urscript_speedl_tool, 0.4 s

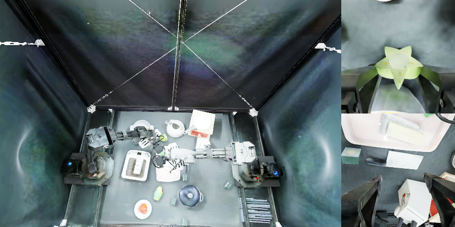R 84 1130 274, 14 98 14, -27 -10 96, 61. L -110 1246 421, -12 98 12, -75 -1 -66, 37. Camera 1259, 3 89 45, 100 -3 0

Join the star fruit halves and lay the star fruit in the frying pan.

speedl(in_tool([0.000, 0.000, 0.000, 0.00, 0.00, 0.00]), a=5) # right
rq_move(13) # right
speedl(in_tool([-0.008, 0.001, -0.044, 0.00, -0.01, 0.00]), a=5) # left
rq_move(144) # left
